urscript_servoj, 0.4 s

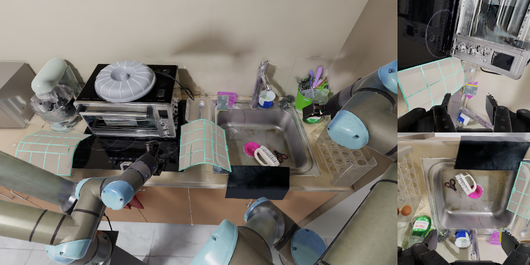R joints 46 -127 110 -95 -71 -41, 372 -438 578, 48 0 -88, -1 100 -1, 88. L joints -5 -127 153 -137 -31 4, 343 121 392, 85 -24 -48, 52 20 83, 51. Camera -126 -48 1101, 62 2 -78, 3 -100 0
servoj([0.7995, -2.2190, 1.9222, -1.6547, -1.2364, -0.7084]) # right
rq_move(0) # right
servoj([-0.0798, -2.2098, 2.6781, -2.3868, -0.5410, 0.0625]) # left
rq_move(107) # left

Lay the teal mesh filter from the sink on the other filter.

servoj([-0.0812, -1.7468, 2.7357, -3.1458, -0.5386, 0.5426]) # left
rq_move(120) # left
